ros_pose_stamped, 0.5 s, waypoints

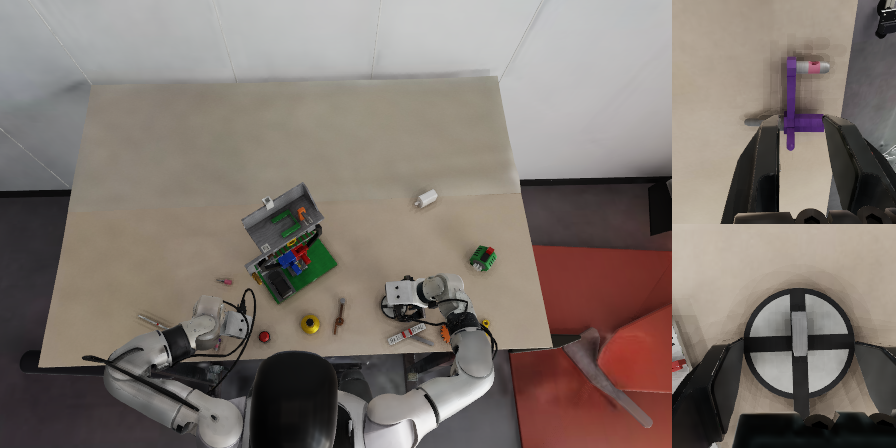R 267 -187 18, -7 45 -89, 99 13 -1, 63. L 170 243 53, -14 21 -97, -99 3 15, 24. Camera 26 -43 1092, 38 1 -92, 4 -100 1
right_pose: {position: {x: 0.2672, y: -0.1869, z: 0.0183}, orientation: {x: -0.641, y: -0.730, z: -0.152, w: 0.180}}
right_gripper: {position: 0.0633}
left_pose: {position: {x: 0.1701, y: 0.2433, z: 0.0526}, orientation: {x: -0.684, y: 0.719, z: 0.124, w: 0.022}}
left_gripper: {position: 0.0240}

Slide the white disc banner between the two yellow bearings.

right_pose: {position: {x: 0.2692, y: -0.1869, z: 0.0183}, orientation: {x: -0.642, y: -0.728, z: -0.157, w: 0.180}}
right_gripper: {position: 0.0226}
left_pose: {position: {x: 0.1708, y: 0.2442, z: 0.0526}, orientation: {x: -0.683, y: 0.719, z: 0.124, w: 0.022}}
left_gripper: {position: 0.0254}
